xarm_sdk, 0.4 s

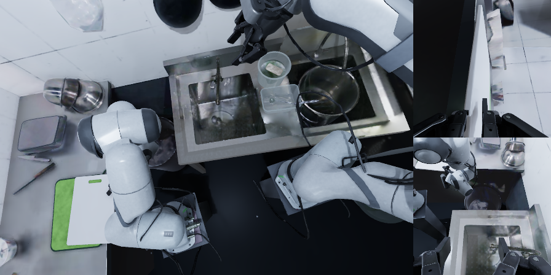R 369 -133 549, 15 59 -80, 98 -20 3, 67. L 215 592 19, -49 87 -11, 3 15 99, 17. Camera 18 3 1024, 29 2 -96, -32 -94 -12
right.set_servo_cartesian([368.7, -133.4, 549.3, 177.6, -37.0, 79.9])
right.set_gripper_position(647)
left.set_servo_cartesian([214.7, 591.8, 19.1, 96.5, -5.8, -151.4])
left.set_gripper_position(162)

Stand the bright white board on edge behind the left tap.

right.set_servo_cartesian([368.5, -133.5, 549.1, 177.6, -37.0, 79.9])
right.set_gripper_position(646)
left.set_servo_cartesian([218.1, 594.6, 38.8, 97.3, -7.1, -152.5])
left.set_gripper_position(1)
